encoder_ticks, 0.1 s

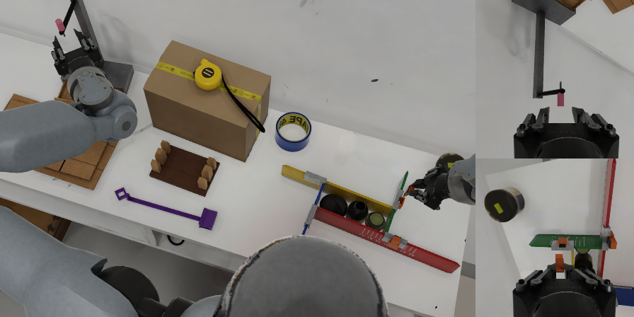R joints 46 53 -118 97 -115 13 19, 514 -169 149, 22 33 -92, -97 14 -19, 14. L joints -64 -10 133 -108 76 27 66, 525 627 322, 65 69 -31, -73 68 -1, 39. Camera -80 18 1300, 42 15 -90, 34 -94 0
2567,2651,703,3154,736,2200,2266,14,1325,1936,3565,816,2910,2351,2802,39

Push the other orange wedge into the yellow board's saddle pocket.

2558,2663,691,3139,695,2167,2278,0,1327,1936,3565,818,2910,2350,2802,40
